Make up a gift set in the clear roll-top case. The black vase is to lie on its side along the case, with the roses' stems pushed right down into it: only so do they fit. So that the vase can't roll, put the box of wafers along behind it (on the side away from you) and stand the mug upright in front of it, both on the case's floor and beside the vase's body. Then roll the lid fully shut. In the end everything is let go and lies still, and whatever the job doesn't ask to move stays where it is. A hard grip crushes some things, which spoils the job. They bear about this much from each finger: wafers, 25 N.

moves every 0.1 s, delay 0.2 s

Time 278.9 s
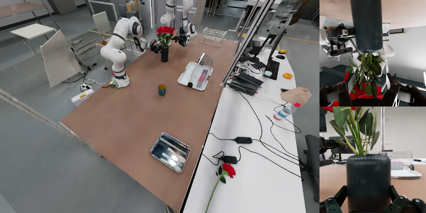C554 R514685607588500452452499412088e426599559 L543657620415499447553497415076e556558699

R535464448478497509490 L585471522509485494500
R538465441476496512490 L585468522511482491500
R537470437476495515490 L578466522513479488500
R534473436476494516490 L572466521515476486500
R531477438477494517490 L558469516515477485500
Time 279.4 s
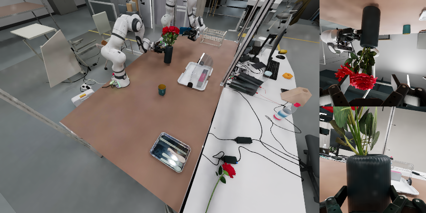C554 R526679591589498454455473415088e430590552 L578649628425508434566502425088e558557707

R528479440478493518490 L547472513514479486500
R526481443479492519490 L533477510511483490500
R525482445480492520490 L524482508508487492500
R525484446481491520490 L511489505505491496500
R525485447483490520490 L503493503503494498500
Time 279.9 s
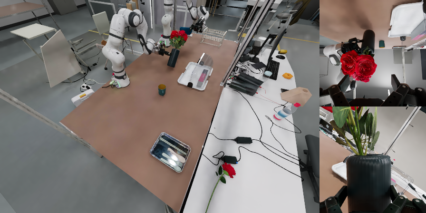C554 R541678567591509460473440425087e433577536 L602641634446530421583500444088e547552716

R527487447484489520490 L498495501502496499500
R528489447484489520490 L496496500501496499500
R532492446486488519490 L497495500501496499500
R535494446487488518490 L497494500501497499500
R538497453490490513490 L496493500501497499500
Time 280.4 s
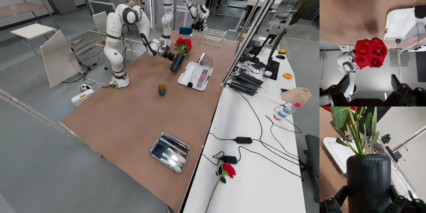C554 R552681544590530468505421438087e434568520 L604640635450533420585500447088e545551717

R541498460492493508490 L497493499
R540497477495495502490 L497495499
R539499490497497498490 L498497498
R531499503498498497490 L500500498
R525498509499498497490 L501501498
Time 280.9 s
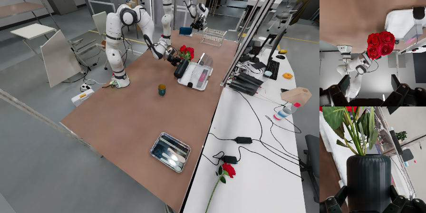C554 R561684523586544473525419448087e437566511 L603639636452535419586500449088e541550719

R520495512500498496490 L502502498
R518491511500499496490 L503501498
R517488510500499496490 L503501498
R516487509500499496490 L503501498
R514490508500499496490 L503501498
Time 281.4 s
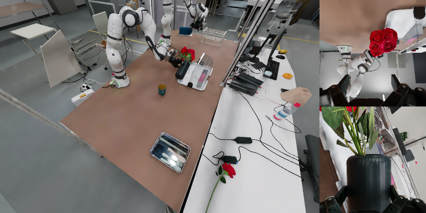C554 R564686522586544473526418449087e440569511 L603638636452535419586500449088e540550719

R509495507 L503501498
R504499504 L503501498
R501501502 L503501498
L503501498
L503500498
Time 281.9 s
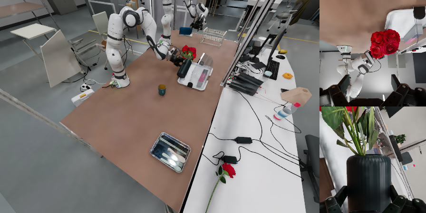C554 R568684524587542474525417449087e441569511 L603639636452535419586500449088e540550719

R499498499 L503500499
R499498499 L502499499
hold
hold
hold
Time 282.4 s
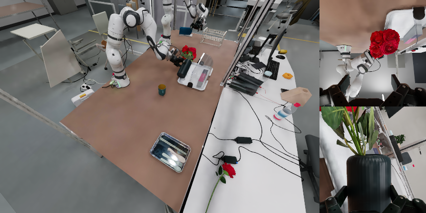C554 R568684524587541474524417450087e441570512 L604639636453534419586500449088e541550719

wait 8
R502501498497503501490
R505504497495507501490
R508508495492510501490
R512513496490512502490
R516518497489512503490
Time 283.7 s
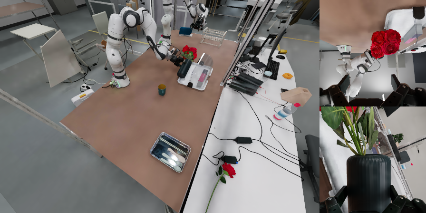C554 R569683523587540470521416450087e442570512 L604639635452534419586500449088e541550719

R520521497488512503490
R526523494490510501490
R531523491491508500490
R533523488493507499490
R533521486493506499490
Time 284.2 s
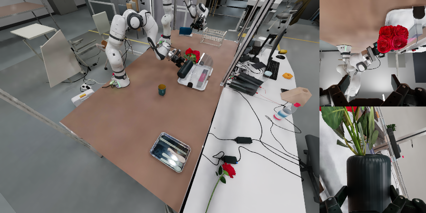C554 R572685521582534455514410458087e446575517 L604639635452534419586500449088e541550719

R532519485494505500490
R531518484495504500490
R530516485496504500490
R530515485496503500490
R529514487496503501490
